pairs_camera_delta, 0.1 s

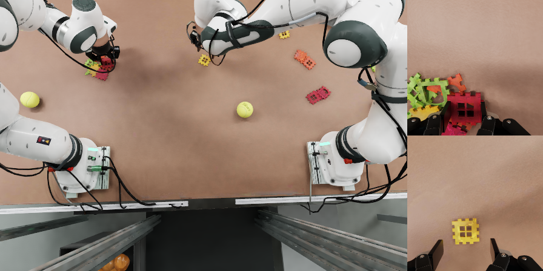R 12 -360 1096, 0 23 97, 87 48 -11, 69. L -437 -335 1138, -16 25 96, 97 -16 20, 44. Camera 1052, 0 -22 -97

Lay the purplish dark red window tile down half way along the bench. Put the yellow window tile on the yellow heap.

R: position x=-3 y=+4 z=+29 rotation rx=+0.2 ry=-0.1 rz=-0.3 grip=+1 | L: position x=+0 y=+0 z=+0 grip=-40
